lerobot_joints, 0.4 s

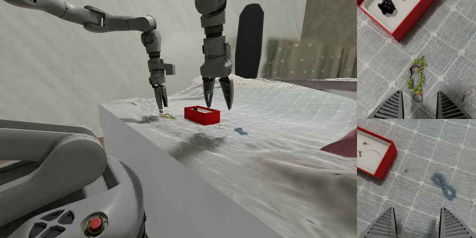R joints 48 -46 -108 -83 124 -58 -28, 607 -202 114, 27 10 -96, 35 -94 0, 73. L joints -33 38 90 -88 -64 77 -18, 558 148 68, 11 -9 -99, -81 -58 -4, 53. Camera 119 -655 221, 54 81 -24, 83 -56 0
{"right_j1.pos": 47.8, "right_j2.pos": -46.1, "right_j3.pos": -108.2, "right_j4.pos": -83.3, "right_j5.pos": 124.2, "right_j6.pos": -57.8, "right_j7.pos": -28.3, "right_grip.pos": 61, "left_j1.pos": -32.7, "left_j2.pos": 38.1, "left_j3.pos": 89.8, "left_j4.pos": -87.6, "left_j5.pos": -64.4, "left_j6.pos": 76.6, "left_j7.pos": -17.8, "left_grip.pos": 44}

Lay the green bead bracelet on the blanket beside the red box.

{"right_j1.pos": 47.8, "right_j2.pos": -46.1, "right_j3.pos": -108.3, "right_j4.pos": -83.5, "right_j5.pos": 124.1, "right_j6.pos": -57.5, "right_j7.pos": -28.5, "right_grip.pos": 61, "left_j1.pos": -40.8, "left_j2.pos": 23.1, "left_j3.pos": 105.4, "left_j4.pos": -69.9, "left_j5.pos": -53.8, "left_j6.pos": 67.9, "left_j7.pos": -39.5, "left_grip.pos": 45}
